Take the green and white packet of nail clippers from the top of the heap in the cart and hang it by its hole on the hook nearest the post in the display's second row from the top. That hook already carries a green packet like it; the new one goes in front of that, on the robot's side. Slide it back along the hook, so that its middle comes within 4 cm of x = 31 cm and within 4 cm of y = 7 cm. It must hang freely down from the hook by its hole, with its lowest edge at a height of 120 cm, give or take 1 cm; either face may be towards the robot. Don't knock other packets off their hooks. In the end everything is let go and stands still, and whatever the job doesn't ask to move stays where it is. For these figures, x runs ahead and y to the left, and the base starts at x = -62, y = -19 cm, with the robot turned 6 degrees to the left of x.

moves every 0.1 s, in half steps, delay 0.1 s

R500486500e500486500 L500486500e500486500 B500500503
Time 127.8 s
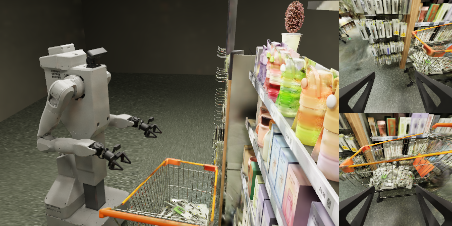C520 R436734648586533462460500409089e292727716 L481734763587534463461499408089e332726820 E500538

R498470501e498470501 L501468497e501472502
R498458501e498458501 L501454497e501460502
R498452501e498454501 L502450499e501456502
R497452499e498454501 L500450500e501454502
R497452499e498452501 L499450498e501454502
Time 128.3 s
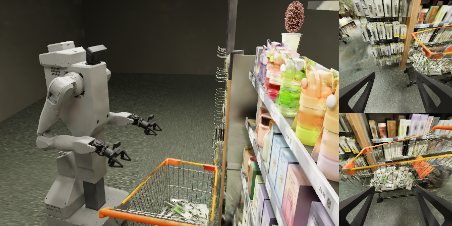C520 R437728648586533462460500408089e292721716 L481728764587534463461499408089e332721820 E500538

R498452501e498452501 L501448497e501454502
R498452501e498452501 L501448497e503454501
R498452501e498452501 L501448497e501454502
R498454501e498452501 L499448498e501454502
R498452501e498454501 L499450498e501454502
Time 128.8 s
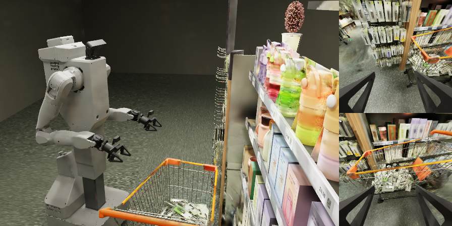C520 R437720648586533462460500408089e292713716 L481719764587534463461500408089e332712820 E500538

R498454501e498454501 L499450498e500454500
R500454500e500454500 L501450497e500454500
R500452500e500454500 L501450497e500454500
R500452500e500452500 L499450498e501452502
R500454500e500452500 L499450498e501452502
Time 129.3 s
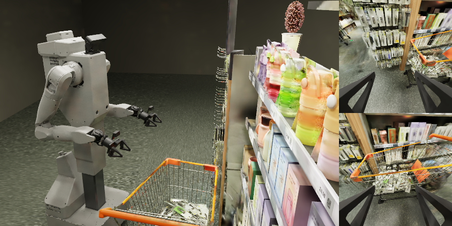C520 R437711648586533462460500408089e292704716 L481711764587534463461500408089e332703820 E500538

R500452500e500454500 L499450498e501454502
R500452500e500454500 L499450498e500454500
R500454500e500454500 L499452498e500454500
R500454500e500452500 L501450497e500454500
R500454500e500452500 L501450497e503454501
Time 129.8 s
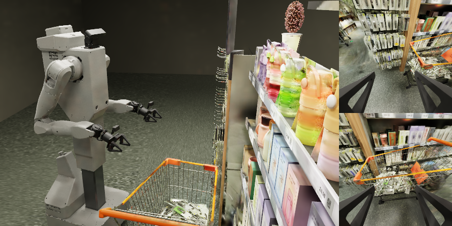C520 R437702648586533462460500408089e292695716 L481702764587534463461500408089e332694820 E500538

R500454500e500452500 L501450497e501454502
R500452500e500454500 L499450498e501454502
R500452500e500454500 L499450498e500454500
R500454500e500454500 L500450500e500454500
R500454500e498452501 L499450498e500454500
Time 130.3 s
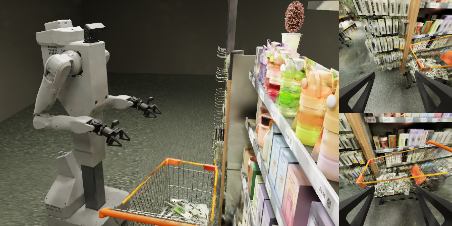C520 R437694648586533462460500408089e292686716 L481693764587534463461500408089e332686820 E500538

R500454500e500452500 L499450498e501454502
R498454501e500452500 L501450497e501454502
R497458499e500458500 L501456497e503460501
R500472500e500474500 L499470498e500474500
R502484499e502486499 L499482498e500486500
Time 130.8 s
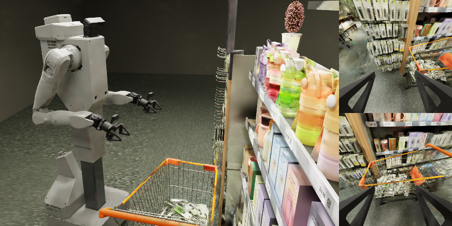C520 R437685648586533462460500408089e292679716 L481685764587534463461500408089e332678820 E500538

R500492500e501494502 L499490498e501494502
R500496500e500496500 L501492497e501496502
Re500496500 L501492497e501496502
L499492498
R500496500 L499494498
R500496500 L499494498
R500496500 L500494500
R500496500 L500496500
R500496500 L500496500
R500496500 L500494500
R500496500 L500496500
R500496500 L500496500
R500496500 L500496500
R500496500 L500496500
R500496500 L500496500
R500496500 L500496500
R500496500 L500496500
R500496500 L500496500
R500496500 L500496500
R500496500 L500496500
R500496500 L499496498
R500496500 L500496500
R500496500 L500496500
R500496500 L500496500
R500496500 L500496500
R500496500 L500496500
R500494500 L500496500
R500494500 L500496500
L500496500 B505503501
L500496500 B509505502
R500496500 L500496500 B513507503
L500496500 B516509504
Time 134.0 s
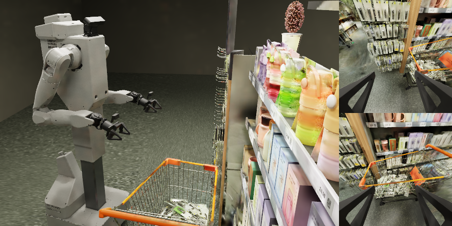C520 R438684649586533462460500408089e293677716 L482684764587534464462500408089e332677820 E500538

L500496500 B517510503
L500496500 B518510503
L500496500 B518510504
L500496500 B518510504
R500496500 L500496500 B518510504
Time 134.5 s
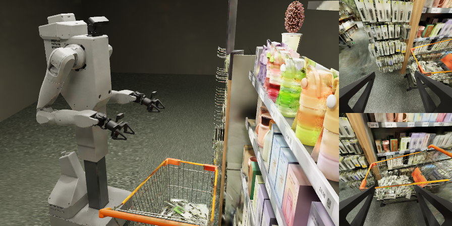C520 R445684650587533463461500408089e299677716 L488684766587534464462500407089e338677820 E500538

L500496500 B518510503
L500496500 B518510503
R500496500 L500494500 B517510503
L500496500 B517510504
R500496500 L500496500 B517510504
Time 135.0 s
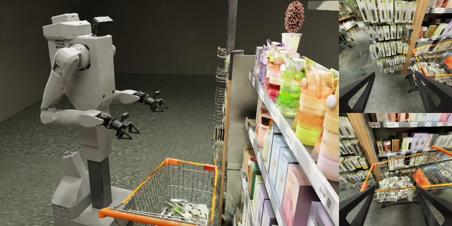C520 R452684651587533464462500408089e306677716 L494684768587534465463500407089e343677821 E500538

R500496500 L500496500 B518510504
R500496500 L500496500 B518510504
R500496500 L500496500 B518510503
L500496500 B518510503
R500496500 L500496500 B518510503
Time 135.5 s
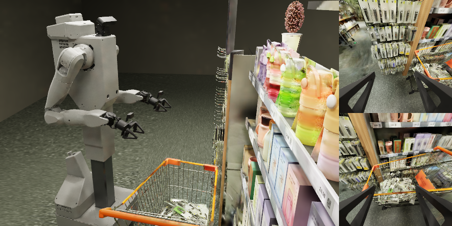C520 R459684653587533465463500407089e312677716 L500684770588534466464500407089e349677821 E500538

R500496500 L500496500 B518510504
R500496500 L500496500 B517510504
R500496500 L500496500 B517510504
R500496500 L500496500 B517510504
R500496500 L500496500 B518510503
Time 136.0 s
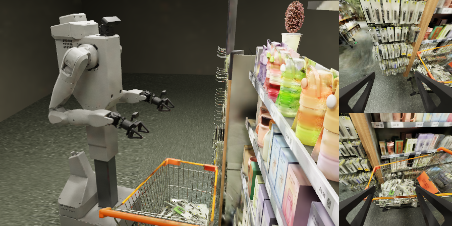C520 R466684655588533465464500407089e319677717 L506684772588534467465500406089e355677822 E500538

R500496500 L500496500 B518510503
R500496500 L500496500 B518510503
R500496500 L500496500 B518510503
R500496500 L500496500 B518510504
R500496500 L500496500 B517510504
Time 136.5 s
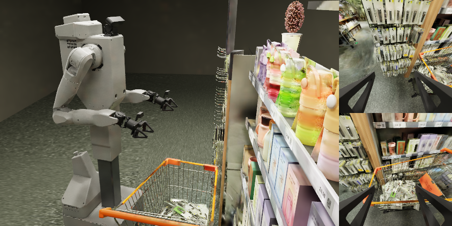C520 R474684656588533466464500407089e326677717 L512684774588534468466500406089e360677823 E500538

R500496500 L500496500 B517510504
R500494500 L500496500 B517510504
R500496500 L500496500 B518509503
L500496500 B518509503
R500496500 L500496500 B518509503
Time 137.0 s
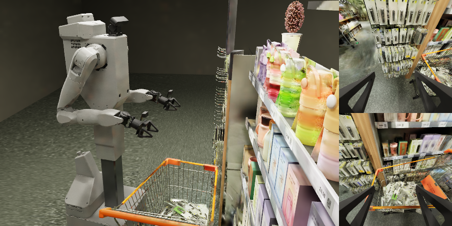C520 R481684658588533467465500406089e332677717 L518684776589534469467500406089e366677823 E500538

R500496500 L500496500 B518510504
R500496500 L500496500 B518510504
R500496500 L500496500 B517510504
R500496500 L500496500 B517510504
R500496500 L500496500 B517510503
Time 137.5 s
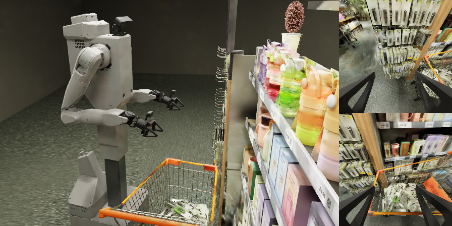C520 R488684660589533468466500406089e339677718 L524684778589534469468500405089e371677824 E500538

R500496500 L500496500 B518510503
R500496500 L500496500 B518510503
R501496502 L500494500 B518510504
R500496500 L500496500 B518510504
R500496500 L500496500 B518510504
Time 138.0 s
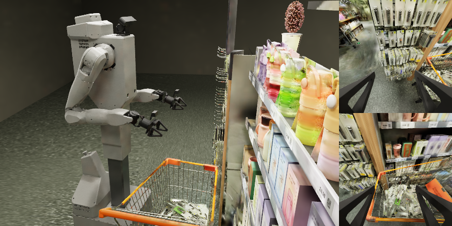C520 R495684662589533469467500406089e345677718 L530684781589534470469500405089e377677825 E500538

R500496500 L500496500 B518510504
R500496500 L500496500 B518510503
R500496500 L500496500 B517510503
R500496500 L500496500 B517510503
R500496500 L500496500 B517510504
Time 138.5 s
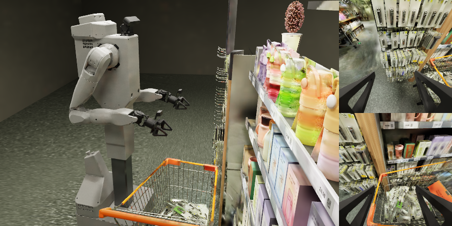C520 R502684664589533470468500405089e352677719 L536684783590534471469500405089e382677826 E500538

R500496500 L500496500 B518510504
R500496500 L500496500 B518510504
R500496500 L500496500 B518510503
R500496500 L500496500 B518510503
R500496500 L500496500 B518509503
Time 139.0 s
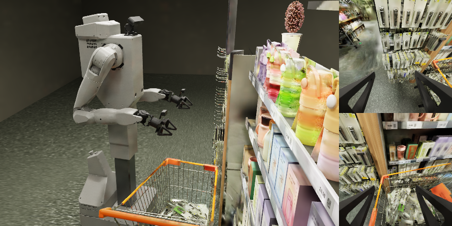C520 R509684666590533470469500405089e358677719 L542684785590534472470500404089e388677827 E500538

R500496500 L500496500 B518509504
R500496500 L500496500 B518509504
R500496500 L500496500 B517510504
R500496500 L500496500 B517510504
R500496500 L500496500 B517510503
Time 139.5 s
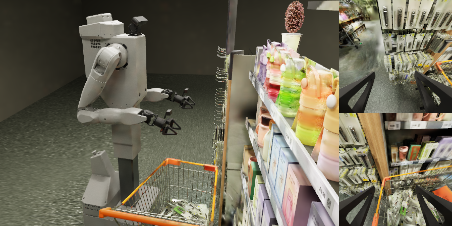C520 R516684668590533471470500405089e365677720 L548684788590534473471500404089e394677827 E500538

R500494500 L500496500 B518510503
R500496500 L500496500 B518510503
L500496500 B518510503
R500496500 L500496500 B518510504
R500496500 L500496500 B518510504
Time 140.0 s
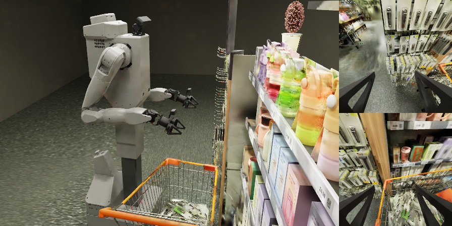C520 R523684670590533472471500404089e372677721 L554684790590534474472500404089e399677828 E500538

R500496500 L500496500 B518510504
R500496500 L500496500 B518510504
R500496500 L500496500 B517510503
R500496500 L500496500 B517510503
R500496500 L500496500 B517510503
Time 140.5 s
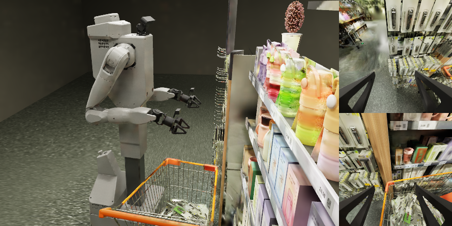C520 R530684672590533473472500404089e378677721 L560684793591534475473500404089e405677829 E500538

R500496500 L500496500 B518509504
R500496500 L500496500 B518509504
R500496500 L500496500 B518509504
R500496500 L500496500 B518510504
R500496500 L500496500 B518510503
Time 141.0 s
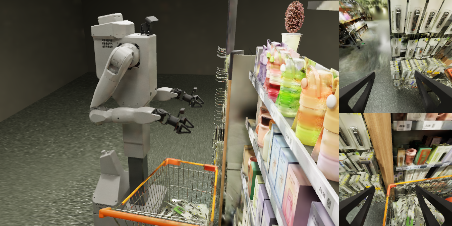C520 R537684675591533474472500404089e385677722 L566684795591534475474500403089e410677830 E500538

R500496500 L500496500 B518510503
R500496500 L500496500 B518510503
R500496500 L500496500 B517510504
R500496500 L500496500 B517510504
R500496500 L500496500 B517510504
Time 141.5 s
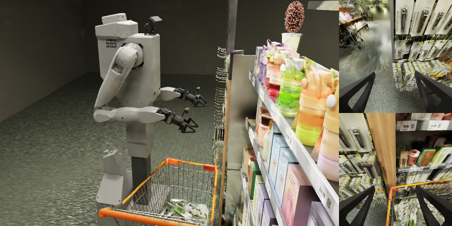C520 R544684677591533475473500404089e391677723 L572684798591534476475500403089e416677832 E500538

R500496500 L500496500 B518510503
R500496500 L500496500 B518510503
R500496500 L500496500 B518510503
R500496500 L500496500 B518510504
R500496500 L500496500 B518509504
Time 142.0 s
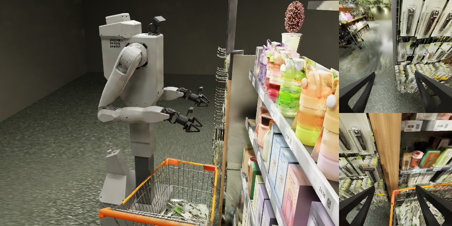C520 R551684679591533476474500403089e398677724 L577684800591534477476500403089e421677833 E500538

R500496500 L500496500 B518509504
R500496500 L500496500 B518509504
R500496500 L500496500 B517510503
R500496500 L500496500 B513508502
R500496500 L500496500 B509505501
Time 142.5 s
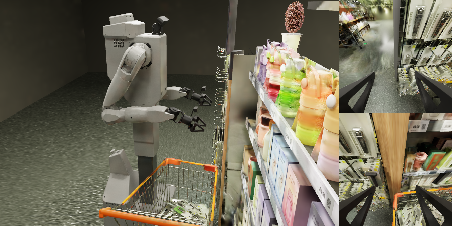C520 R558684682591533476475500403089e404677725 L583684803592534478477500403089e426677834 E500538

R500496500 B505503501
R500496500 L500496500
R500496500 L500496500
R500496500 L500494500
R500496500 L500496500
R488512490501502506483 L500496500
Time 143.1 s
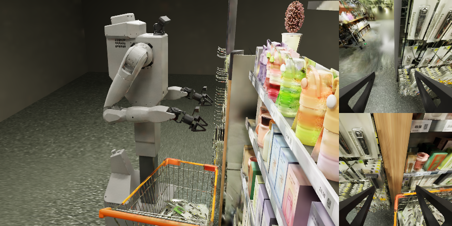C520 R560684682591533477475500403089e406677725 L585684804592534478477500403089e428677834 E500538

R475530481504504509483 L500496500
R458556468508506517492 L500496500
R447574463509508523500 L500496500
R437590456512510526500e470482486 L500496500
R433594455512510528500e472484484 L500496500
